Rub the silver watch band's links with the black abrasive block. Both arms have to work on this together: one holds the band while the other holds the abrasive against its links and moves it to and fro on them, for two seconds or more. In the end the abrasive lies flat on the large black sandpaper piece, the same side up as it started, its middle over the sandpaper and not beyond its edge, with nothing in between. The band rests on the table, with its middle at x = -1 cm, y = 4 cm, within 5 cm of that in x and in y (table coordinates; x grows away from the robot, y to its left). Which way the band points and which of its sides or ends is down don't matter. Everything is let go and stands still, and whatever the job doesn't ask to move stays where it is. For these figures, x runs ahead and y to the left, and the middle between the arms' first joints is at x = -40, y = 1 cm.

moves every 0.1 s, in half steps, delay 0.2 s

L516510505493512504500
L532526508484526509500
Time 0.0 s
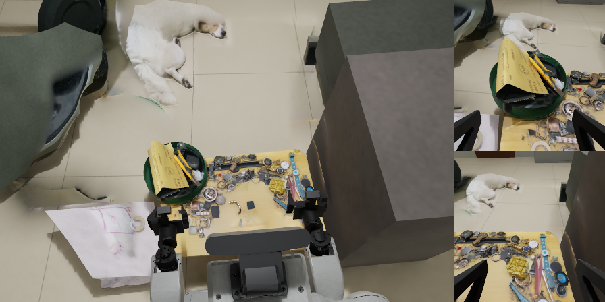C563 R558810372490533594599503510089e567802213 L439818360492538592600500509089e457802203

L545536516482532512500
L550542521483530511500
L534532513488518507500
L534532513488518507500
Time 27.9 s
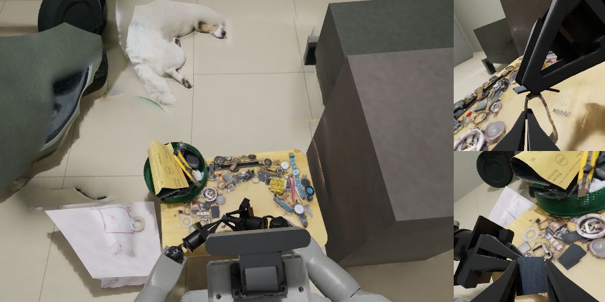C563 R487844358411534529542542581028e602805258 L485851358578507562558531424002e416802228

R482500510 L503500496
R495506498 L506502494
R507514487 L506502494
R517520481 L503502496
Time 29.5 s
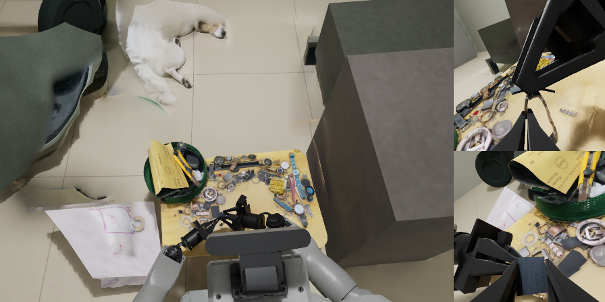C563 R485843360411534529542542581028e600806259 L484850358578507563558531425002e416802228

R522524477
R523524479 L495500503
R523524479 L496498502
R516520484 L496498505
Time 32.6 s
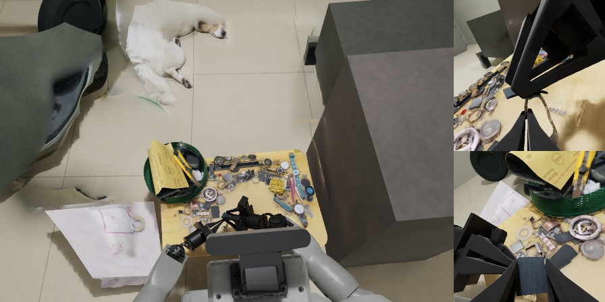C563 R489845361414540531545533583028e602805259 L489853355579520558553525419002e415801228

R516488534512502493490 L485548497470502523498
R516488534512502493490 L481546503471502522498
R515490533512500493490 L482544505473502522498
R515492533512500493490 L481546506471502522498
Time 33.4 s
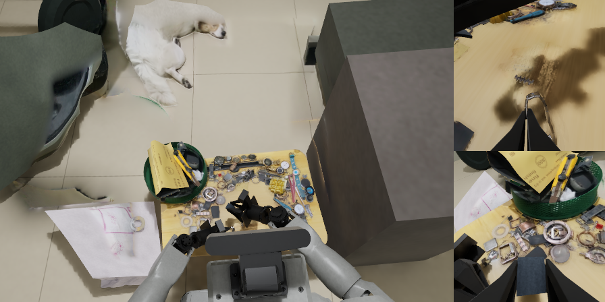C563 R493845370418544537548516586028e604804266 L492866352574558535541503409002e412802236

R514494534512502493490 L474522512493496508498
R514494534512500493490 L474520510498496505514
R515494535512500493490 L475522504497496506514
R513494532512502493490 L475516504497496506511
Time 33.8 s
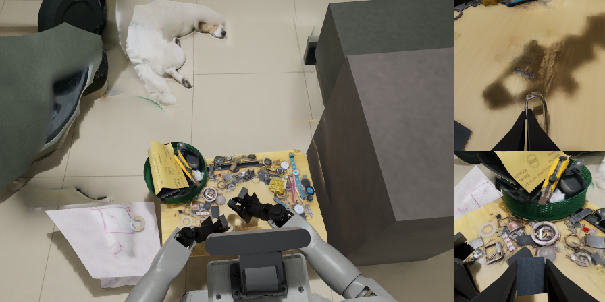C563 R494846374421546540549509587028e604804268 L492867353572561532540501408004e412802240

R511492528512502493490 L477514504497494506500
R506490515508500498490 L465502499499490503500
R505488509 L453490494500486500500
R496492505500498496490 L442474481499486498500
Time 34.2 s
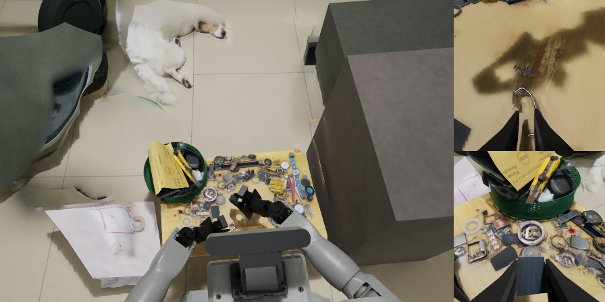C563 R495847378424548543550501587028e604804271 L491867353571562533541501409015e411801238

R486498503498498492490 L435468476500488500500
R480494504498496492490 L437468477500490500500
R470496503496496493490 L436468478498490501540
R464506501497496490490 L434466479498488501540
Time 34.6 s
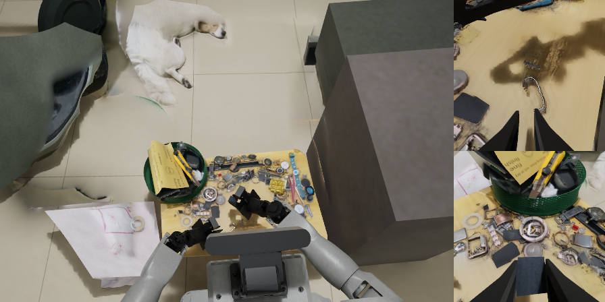C563 R493849377426553541548500588028e603804273 L481859350571559539548501412015e406798231

R462508500498498492490 L437468480500488500540
R461512499496496493490 L436472478499490498540
R464518501496496493490 L435472476499490498530
R471518505498498492490e466508514 L437472480500490500513
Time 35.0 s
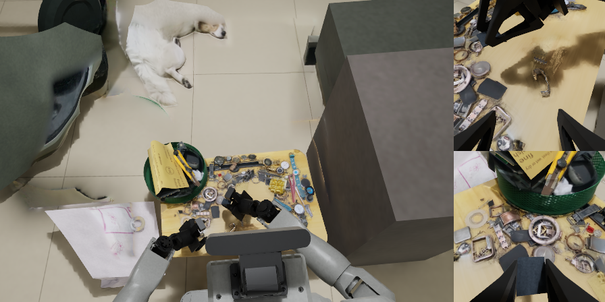C563 R486853375429560536546500589028e598805276 L471850347570556545553501415076e400792223

R473522505498498492490 L434470479498490501500
R470528500496496493490 L436470478497490499500
R477530499495496491490 L437472480499490498500
R488510507 L458490486498494501500
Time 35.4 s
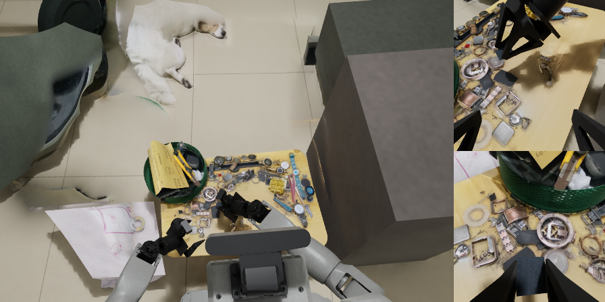C563 R479861373433567532543500590028e591806279 L459841344568553550559501419088e394785215

R491510509499498498490 L467496486498494501500
R492520507498498496490 L466490491498492501500
R495524507499498494490 L462486493499490498500
R492516507497498495490 L467494490497492499500
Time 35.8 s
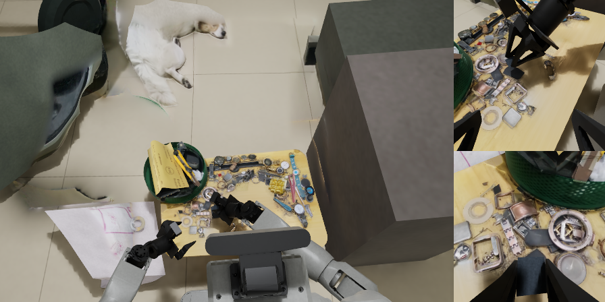C563 R478866373435570530542500591028e588807281 L454837342567552552561501421088e392782211

R492506507 L476500493
R495502512499500498490 L483502498
R499504507501500497490 L487504500
R500506509500498496490 L488504502e504502495
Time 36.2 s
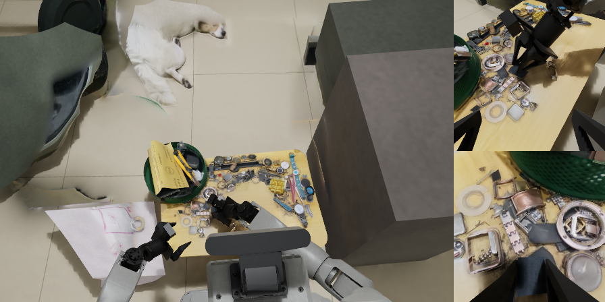C563 R476870373438573527541501591028e586807283 L451836340567552554563500422088e391780208

R498506505498498496490 L486506503e505502497
R498504508498498496490 L488506502
R499500510 L489508501
R500498509 L491506500
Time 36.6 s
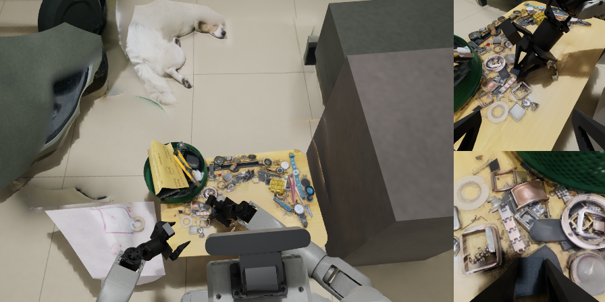C563 R476873372441576525539500592028e584807285 L450835341567552554563500422088e391780208

R502496508 L494504501
R503496505 L494504501
R503494505 L496502500
R504496507
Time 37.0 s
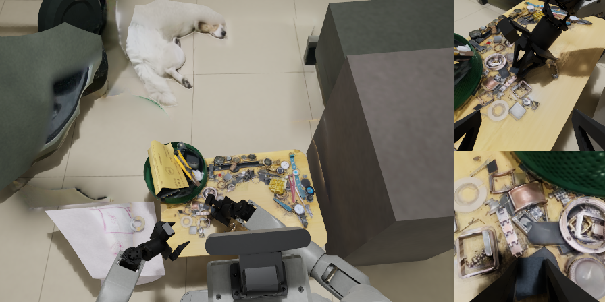C563 R476873373441577525539500592028e584807286 L450836341566552554563500422088e391780208

R502496504
R499496503
R499496503
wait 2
R503500501
R505502502
R505502502499500498514
R504502503499500498514
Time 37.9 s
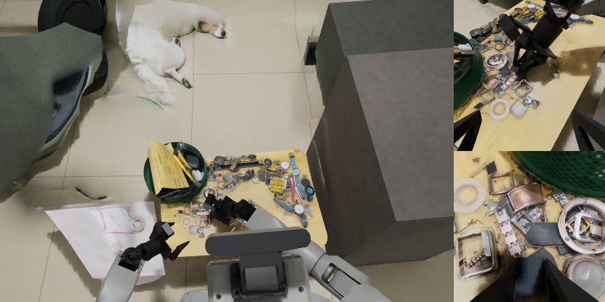C563 R476873373440576525539500592028e584807286 L449836341566552554563500423088e391780208

R501502502499500498513
R500502500
hold
hold
